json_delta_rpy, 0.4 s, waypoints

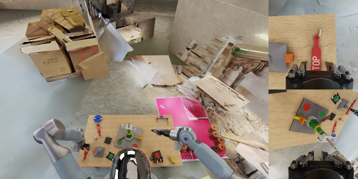R 406 -174 701, 48 57 -67, -30 82 49, 21. L 375 412 373, -1 0 -100, 7 100 0, 49. Camera -59 1 1676, 68 -3 -74, -1 -100 2

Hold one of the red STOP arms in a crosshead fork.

{"right": {"position": {"x": 0.0, "y": 0.0, "z": -0.1}}, "left": {"position": {"x": 1.5, "y": -1.5, "z": -8.0}, "rotation": {"roll": -0.2, "pitch": -0.2, "yaw": -0.1}, "grip": 0.43}}
